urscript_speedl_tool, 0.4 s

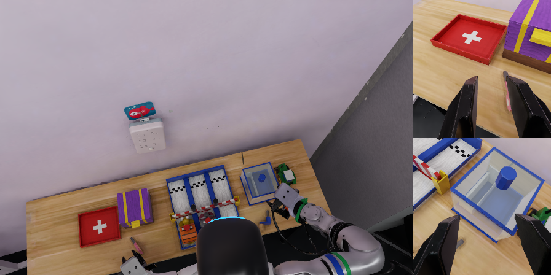R 196 1047 317, -54 63 56, 61 -17 78, 54. L -247 1081 141, -56 41 72, 79 0 62, 27. Camera 1159, -1 90 44, 100 1 0

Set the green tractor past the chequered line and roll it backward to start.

speedl(in_tool([-0.029, 0.082, 0.009, -0.37, -0.13, 0.59]), a=5) # right
rq_move(86) # right
speedl(in_tool([0.000, 0.000, 0.000, 0.00, 0.00, 0.00]), a=5) # left
rq_move(170) # left
